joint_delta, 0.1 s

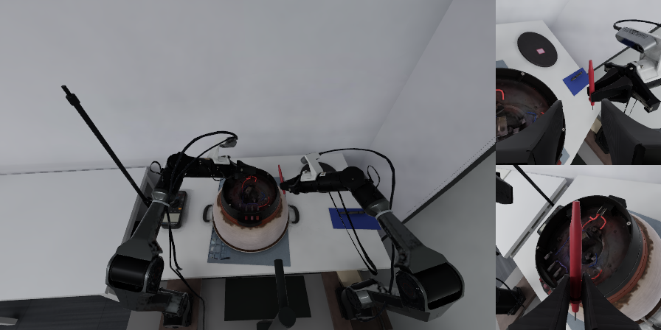R joints 14 77 -68 51 55 -33, 294 -79 295, 37 73 -57, 59 -66 -47, 9. L joints -13 86 -86 -62 67 26, 313 43 359, 25 -87 -42, -60 -48 64, 35. Camera -122 44 891, 65 0 -76, -3 -100 -2

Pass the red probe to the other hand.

R529536464570493442491 L500500500500500500499
